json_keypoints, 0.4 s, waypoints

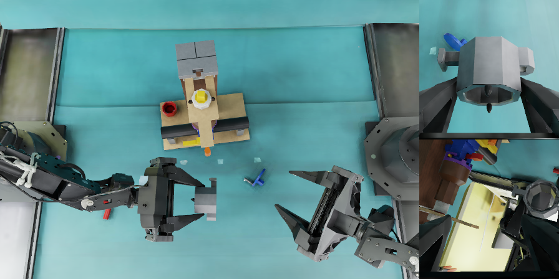R -99 -132 214, 50 66 -55, -87 38 -33, 60. L -108 31 149, -1 -86 -51, -100 3 -3, 50. Camera -158 -3 784, 26 2 -96, 0 -100 -2
{"right": {"points": [-159.1, -211.7, 280.4, -64.3, -147.0, 227.1, -133.6, -116.8, 200.6]}, "left": {"points": [-107.2, 134.5, 209.8, -143.2, 32.0, 148.1, -73.5, 29.9, 150.2]}}

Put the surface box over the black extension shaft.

{"right": {"points": [-200.1, -169.1, 227.8, -98.7, -93.7, 223.9, -143.5, -79.1, 159.4]}, "left": {"points": [-114.6, 126.1, 213.3, -130.1, 22.7, 152.8, -102.1, 22.4, 152.7]}}
